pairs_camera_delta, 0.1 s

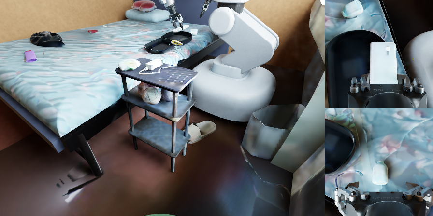R 328 -796 1445, -39 68 63, 20 -60 77, 103. L 132 -609 1265, 43 56 71, 62 38 -68, 62. Camera 407, -2 -79 -61

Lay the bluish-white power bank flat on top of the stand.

R: position x=+0 y=+0 z=+0 rotation rx=+0.0 ry=+0.0 rz=-0.1 grip=+1 | L: position x=+1 y=-1 z=-1 rotation rx=+0.0 ry=+0.1 rz=-0.1 grip=-9
